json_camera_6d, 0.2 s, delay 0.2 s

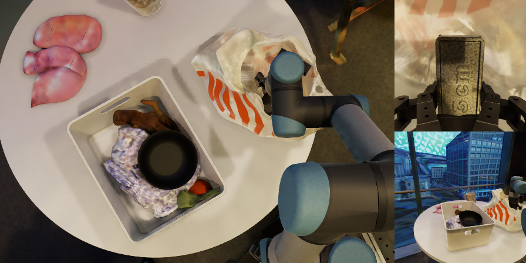R 221 -104 1443, 4 16 99, 84 53 -12, 47. Camera 1512, 0 -15 -99
{"arm": {"position": [0.221, -0.104, 1.443], "rotation": [0.546, -0.831, 0.108, 0.837, 0.534, -0.121], "gripper": 0.047}}

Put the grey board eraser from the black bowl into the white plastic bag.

{"arm": {"position": [0.226, -0.071, 1.498], "rotation": [0.556, -0.827, 0.080, 0.831, 0.550, -0.081], "gripper": 0.006}}
